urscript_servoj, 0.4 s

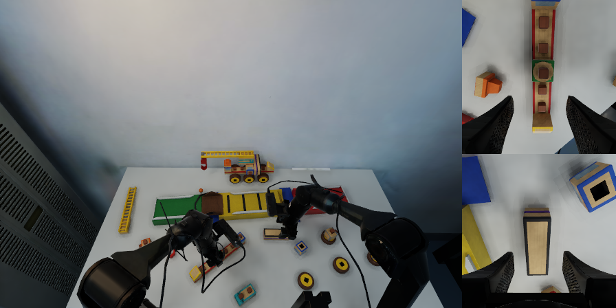R joints 26 105 -67 16 51 -72, 293 -88 66, -2 25 -97, -100 1 2, 53. L joints -30 82 -43 -6 52 24, 195 163 78, 3 -6 -100, -78 -63 2, 60. Camera -112 80 872, 70 2 -72, 1 -100 -1
servoj([0.4606, 1.8383, -1.1688, 0.2860, 0.8921, -1.2628]) # right
rq_move(119) # right
servoj([-0.5257, 1.4308, -0.7549, -0.1118, 0.9024, 0.4244]) # left
rq_move(100) # left

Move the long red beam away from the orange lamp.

servoj([-0.5904, 1.5315, -0.8365, -0.0707, 0.9240, 0.3397]) # left
rq_move(97) # left
